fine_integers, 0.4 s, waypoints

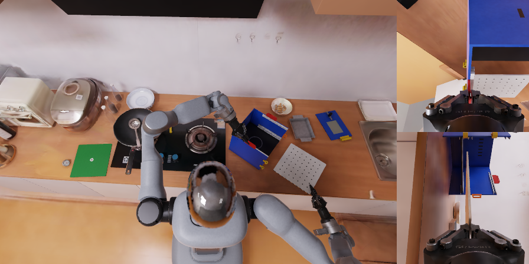R 168 -583 66, 98 22 -1, 1 0 100, 4. L 379 -239 209, -50 -58 -64, 76 -65 0, 6. Camera -138 24 1257, 49 1 -87, -2 -100 -2
16767,-58259,6611,11034,13710,13650,402,37874,-23924,20881,23267,10774,-10922,600

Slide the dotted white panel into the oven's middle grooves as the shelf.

18394,-56393,7111,10777,13931,13970,0,37863,-23914,20871,23261,10773,-10922,0
